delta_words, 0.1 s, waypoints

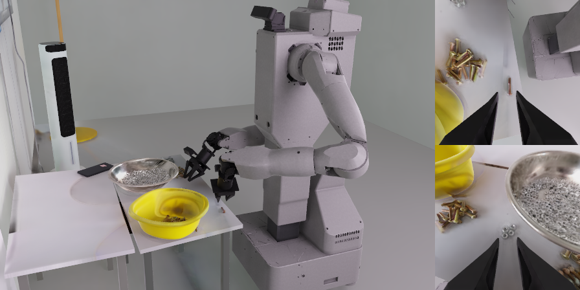R -133 821 1823, -60 66 -45, -60 0 80, 32. L 19 816 1603, -10 90 42, 98 0 21, 32. Camera 876, 0 34 94, 100 0 0

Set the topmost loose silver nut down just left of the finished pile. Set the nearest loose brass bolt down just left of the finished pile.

R left 10 down 10 near 10 tipaway 0 close 1 L right 5 down 15 tipaway 0 close 13
